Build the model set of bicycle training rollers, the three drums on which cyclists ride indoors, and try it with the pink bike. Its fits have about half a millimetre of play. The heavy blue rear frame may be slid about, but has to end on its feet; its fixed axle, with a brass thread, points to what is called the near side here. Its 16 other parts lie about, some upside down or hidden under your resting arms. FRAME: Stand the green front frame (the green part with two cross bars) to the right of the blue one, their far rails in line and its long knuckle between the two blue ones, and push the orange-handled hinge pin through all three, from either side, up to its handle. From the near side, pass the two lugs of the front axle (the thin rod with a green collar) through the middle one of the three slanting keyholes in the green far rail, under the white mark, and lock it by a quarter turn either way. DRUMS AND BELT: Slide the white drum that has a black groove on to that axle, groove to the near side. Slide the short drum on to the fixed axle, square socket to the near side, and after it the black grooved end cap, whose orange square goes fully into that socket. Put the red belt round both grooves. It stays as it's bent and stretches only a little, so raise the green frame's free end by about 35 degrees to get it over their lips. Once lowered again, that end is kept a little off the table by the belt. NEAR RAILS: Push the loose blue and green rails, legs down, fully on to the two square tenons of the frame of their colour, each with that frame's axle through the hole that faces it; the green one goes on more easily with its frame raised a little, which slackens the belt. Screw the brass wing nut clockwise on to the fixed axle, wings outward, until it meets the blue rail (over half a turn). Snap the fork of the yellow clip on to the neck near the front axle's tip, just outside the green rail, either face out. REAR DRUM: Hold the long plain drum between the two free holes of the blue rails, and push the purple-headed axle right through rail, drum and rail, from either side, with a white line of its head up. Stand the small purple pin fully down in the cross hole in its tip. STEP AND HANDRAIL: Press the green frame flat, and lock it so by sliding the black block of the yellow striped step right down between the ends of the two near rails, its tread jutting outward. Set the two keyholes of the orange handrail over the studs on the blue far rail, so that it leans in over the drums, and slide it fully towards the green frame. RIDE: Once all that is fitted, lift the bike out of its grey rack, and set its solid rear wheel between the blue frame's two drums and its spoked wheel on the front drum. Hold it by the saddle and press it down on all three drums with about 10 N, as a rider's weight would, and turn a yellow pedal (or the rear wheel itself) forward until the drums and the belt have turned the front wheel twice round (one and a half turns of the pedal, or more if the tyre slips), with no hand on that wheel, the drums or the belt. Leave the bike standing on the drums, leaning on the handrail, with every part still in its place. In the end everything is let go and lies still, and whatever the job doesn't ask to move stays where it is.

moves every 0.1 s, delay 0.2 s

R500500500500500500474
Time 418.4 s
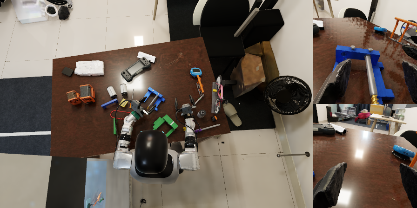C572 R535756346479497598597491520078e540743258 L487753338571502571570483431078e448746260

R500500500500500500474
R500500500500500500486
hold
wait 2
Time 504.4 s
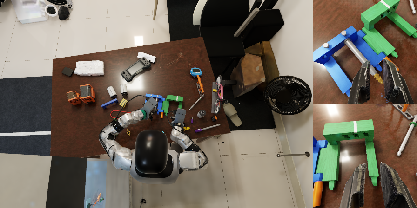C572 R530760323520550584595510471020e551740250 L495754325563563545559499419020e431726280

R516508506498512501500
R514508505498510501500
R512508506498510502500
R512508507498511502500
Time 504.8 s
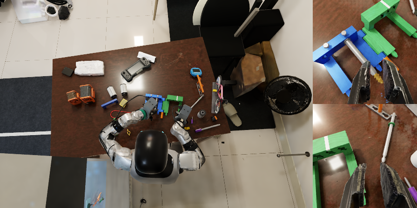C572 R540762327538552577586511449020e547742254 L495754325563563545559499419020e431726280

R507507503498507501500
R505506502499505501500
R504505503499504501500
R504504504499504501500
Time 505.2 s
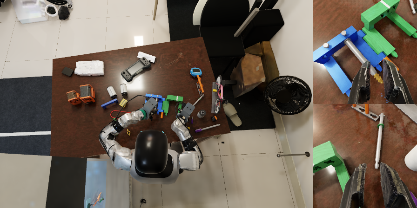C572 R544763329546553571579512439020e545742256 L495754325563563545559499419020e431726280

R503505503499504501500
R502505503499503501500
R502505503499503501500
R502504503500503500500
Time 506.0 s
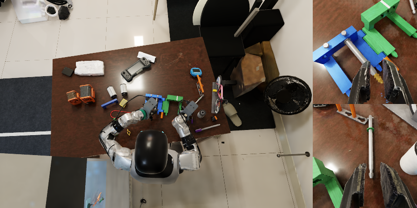C572 R550764331554555564570514429020e543742259 L495754325563563545559499419020e431726280

R495501501
R495501501
R495501501
R495501501
R495501500
R495501500
R497501500
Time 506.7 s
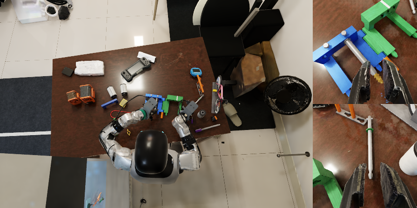C572 R550764331554554564570513430020e543742259 L495754325563563545559499419020e431726280

R498501500
R498501500
hold
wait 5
R503506502
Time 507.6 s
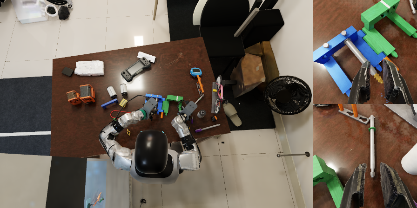C572 R549765331554554565571513430020e543742259 L495754325563563545559499419020e431726280

R505511505
R506512506
R505506505
R505504504
R505504505
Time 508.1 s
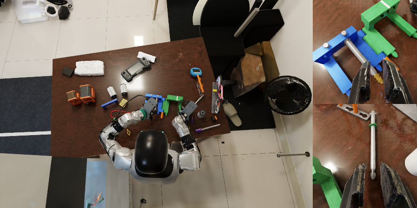C572 R549768332553555565571512431020e543742260 L495754325563563545559499419020e431726280

R505505505
R505505505501500500500
R504502504
R504502504
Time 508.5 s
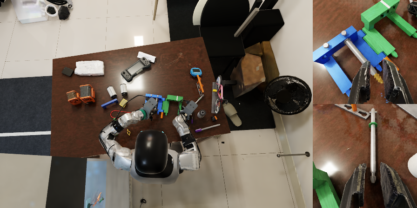C572 R551771333553555565571512431020e542742260 L495754325563563545559499419020e431726280

R504502504
R504501504
R503499502
R502499501
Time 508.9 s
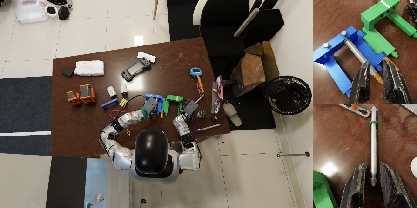C572 R551772334553555565572512432020e542742261 L495754325563563545559499419020e431726280

R502499500
R502499500
R502499501
R502499501
R502499500
R502499500
R502499500
R502499501
R502499500
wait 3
R501499500500501501481
R501499500500501501481
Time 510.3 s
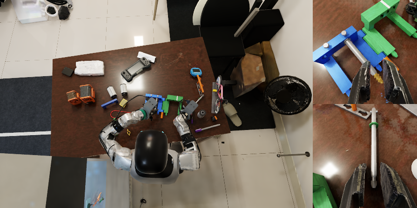C572 R552772334553554565572513431020e542742261 L495754325563563545559499419020e431726280

R501500500500500501493
R500500501500500500494
R500500500500500500494
R500500500500500500494
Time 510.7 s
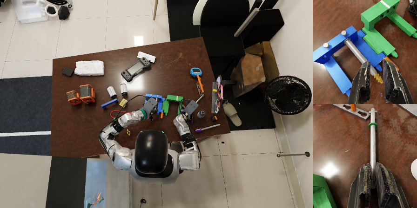C572 R552772334553555565571513431007e543742261 L495754325563563545559499419020e431726280

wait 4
R500489499500499501494
R500478498
R498473492501494507494
R497475485502490513494
R496477481504488516494
R494477482505487518494
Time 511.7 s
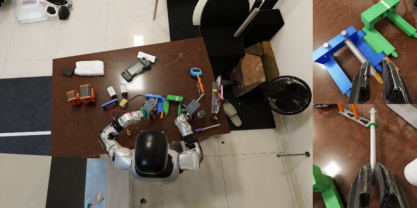C572 R552765333548556568574516434007e546741259 L495754325563563545559499419020e431726280

R494478483505486518494
R495478483505486518494
R494479482505486518494
R494479482505487518494
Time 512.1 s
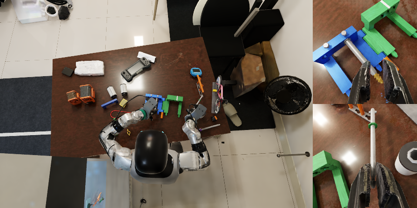C572 R551759325526560576578533447007e554738248 L495754325563563545559499419020e431726280

R491481482506487517494
R490483483507487517494
R486487483507487517494
R482491484507488517494
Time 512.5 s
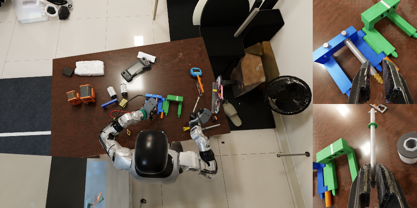C572 R548753318501559581577552462007e560733238 L495754325563563545559499419020e431726280

R476499486507490515494
R473506488508492513494
R471513491507494509494
R473518493505496506494
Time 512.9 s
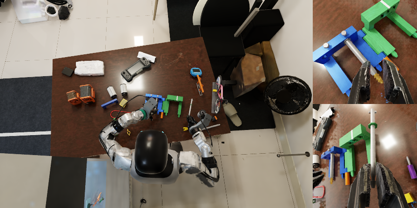C572 R538751313476547585567571480007e558731230 L495754325563563545559499419020e431726280

R483514496502498502494
R485514496502499501494
R485514496502499502494
R484515496502500503494
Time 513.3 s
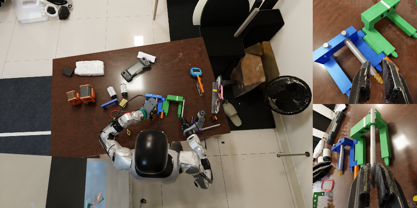C572 R530755312470540586565575487007e552734228 L495754325563563545559499419020e431726280

R490512496
R492510496500500501494
R492509495500499501494
R491509495
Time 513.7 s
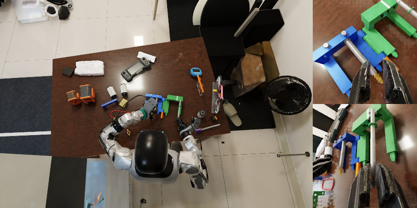C572 R526758312469537587563577490007e548735227 L495754325563563545559499419020e431726280

R492508496500500502494
R493508496
R493508496500500502494
R493507496
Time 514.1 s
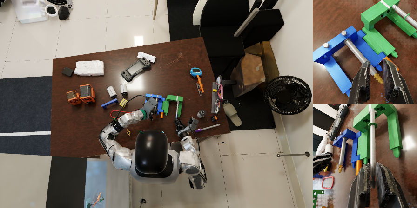C572 R523760312467536588562578491007e546736227 L495754325563563545559499419020e431726280

R494506496
R497504497
R498503497
R499503497
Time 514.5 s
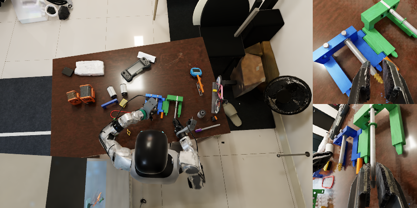C572 R521762312467535588562578492007e545737227 L495754325563563545559499419020e431726280

R499503497
R499503497
R499502496
R499502496
R499502497
R499501497
R499501497
R499502497
R499502497
R499502497
R499502497
R499502497
R500501498
R500501499
hold
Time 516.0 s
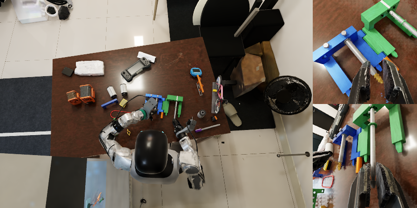C572 R521762311467535588561578492007e544736227 L495754325563563545559499419020e431726280

hold
R500501501
R501501502499500501494
R501502502
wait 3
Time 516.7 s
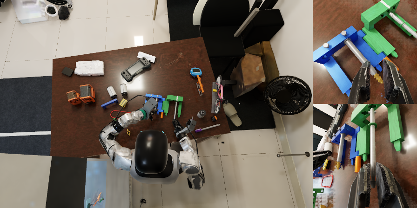C572 R521763311467536587561579491007e545737227 L495754325563563545559499419020e431726280

hold
hold
hold
hold
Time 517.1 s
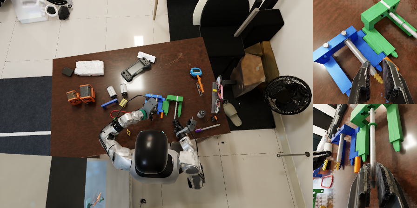C572 R521763311467536587561579491007e545737227 L495754325563563545559499419020e431726280

R500499501
R499498502
R499498503500500501494
R499497503
R500498502
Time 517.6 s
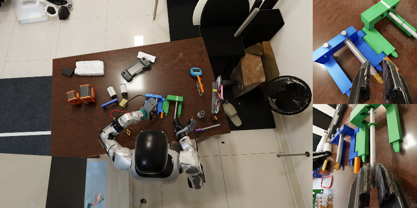C572 R522763312467537587561579490007e545737227 L495754325563563545559499419020e431726280

hold
hold
hold
hold
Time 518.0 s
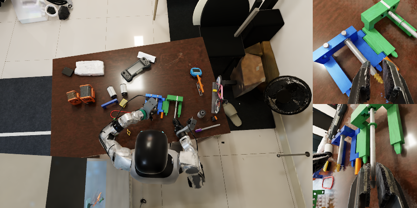C572 R522763312467536587560579490007e545737228 L495754325563563545559499419020e431726280

R499499500
R499498501
R499498502
R499498503
R500499503
R501499504
R501500504
R501500505
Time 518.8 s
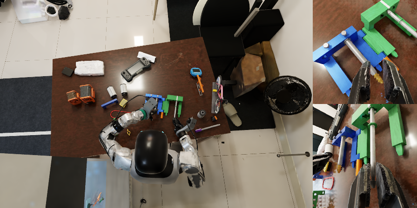C572 R521763313466536587560579490007e545738229 L495754325563563545559499419020e431726280

R501500505
R501500505
R501500505
R501499505
